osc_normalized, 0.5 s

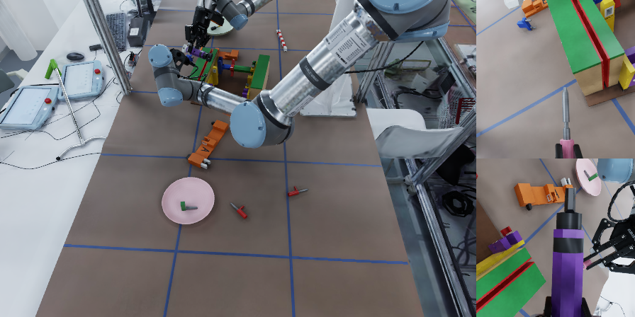R 625 -17 244, 29 63 -72, 58 48 66, 31. L 702 133 164, 10 -49 -87, -86 39 -32, 15. Camera 377 1112 1026, 3 -58 -82, -100 -4 0

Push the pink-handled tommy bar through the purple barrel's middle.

[0.002, 0.038, -0.003, -0.040, 0.067, 0.000, 1.00, 0.016, 0.056, 0.158, -0.141, -0.210, -0.161, 0.99]
